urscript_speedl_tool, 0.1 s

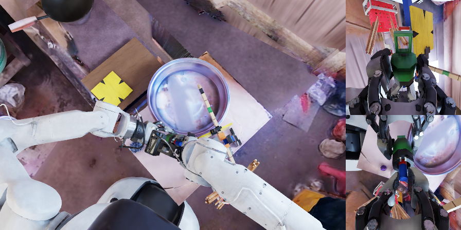R 27 891 111, -22 93 29, 34 -20 92, 15. L -4 956 132, 85 48 -20, 31 -15 94, 43. Camera 1176, 0 97 23, 100 0 0

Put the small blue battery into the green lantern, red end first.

speedl(in_tool([0.006, -0.001, 0.016, 0.00, 0.00, 0.00]), a=5) # right
rq_move(255) # right
speedl(in_tool([0.000, 0.000, 0.000, 0.00, 0.00, 0.00]), a=5) # left
rq_move(255) # left
